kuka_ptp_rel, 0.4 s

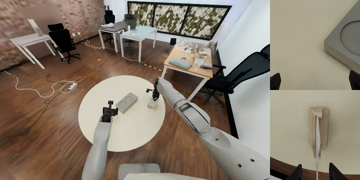R joints -49 -9 38 33 48 -27 87, 702 -159 138, -23 6 -97, 93 -28 -24, 35. L joints -6 8 0 -95 0 39 0, 587 285 133, 76 8 -64, -2 -99 -14, 89. Torso joints -127. Base. Camera 159 63 893, 66 -1 -75, -1 -100 1

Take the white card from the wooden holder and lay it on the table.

R: PTP_REL {A1 0.00, A2 0.02, A3 -0.08, A4 0.15, A5 0.00, A6 0.03, A7 -0.19}
R: GRIP(0.0)
